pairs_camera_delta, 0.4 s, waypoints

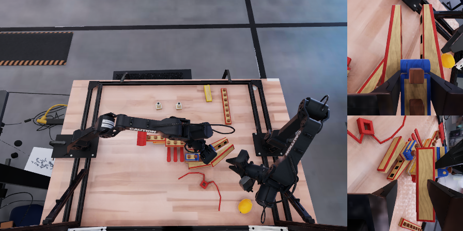R 240 206 867, -70 -11 70, -41 -74 -53, 39. L 153 156 891, 63 48 61, 37 50 -78, 31. Camera 1024, 0 -42 -91

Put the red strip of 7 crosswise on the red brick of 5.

R: position x=+70 y=-64 z=+13 rotation rx=-9.9 ry=+10.4 rz=+5.7 grip=-8 | L: position x=-69 y=-104 z=-37 rotation rx=+14.1 ry=-2.2 rz=+12.1 grip=-31
